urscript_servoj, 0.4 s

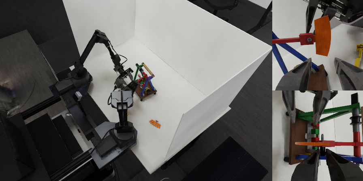R joints 55 -7 66 -131 33 81, 258 -62 175, 75 41 -52, 59 -6 80, 9. L joints -15 37 38 84 -88 15, 264 11 132, -14 -99 0, -85 12 -51, 39. Camera -222 -696 1231, 36 46 -81, 79 -61 0
servoj([0.9648, -0.1291, 1.1454, -2.2939, 0.5828, 1.4125]) # right
rq_move(222) # right
servoj([-0.2630, 0.6510, 0.6659, 1.4743, -1.5398, 0.2656]) # left
rq_move(107) # left

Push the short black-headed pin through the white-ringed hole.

servoj([0.8960, -0.0077, 1.1402, -2.4983, 0.6482, 1.5908]) # right
rq_move(255) # right
servoj([-0.2630, 0.6504, 0.6668, 1.4749, -1.5399, 0.2657]) # left
rq_move(106) # left
